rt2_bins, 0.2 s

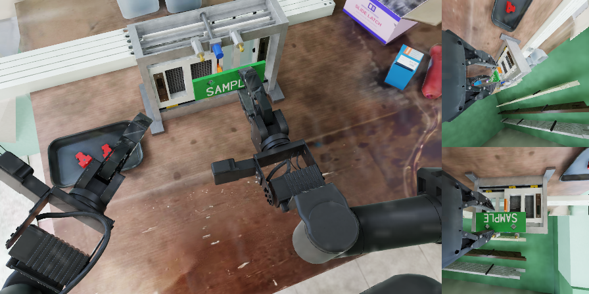R 554 -144 210, 100 -3 -7, 7 1 100, 58. L 487 79 258, 75 -62 -24, -9 -46 88, 47. Camera 155 50 783, 42 -15 -89, -34 -94 0

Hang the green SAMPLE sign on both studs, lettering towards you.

0 131 132 130 129 117 127 216 128 128 128 128 128 128 141
